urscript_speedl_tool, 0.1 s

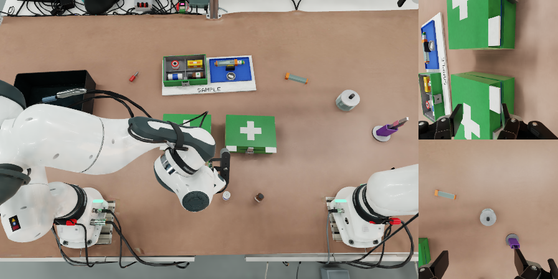R 608 568 633, 1 100 -9, 100 -2 -6, 89. L -32 907 299, 3 76 65, -2 65 -76, 55. Camera 1034, -1 94 35, 100 1 0

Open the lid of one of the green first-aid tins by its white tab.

speedl(in_tool([0.000, 0.000, 0.000, 0.00, 0.00, 0.00]), a=5) # right
rq_move(0) # right
speedl(in_tool([0.002, 0.008, 0.057, 0.00, 0.00, 0.00]), a=5) # left
rq_move(97) # left
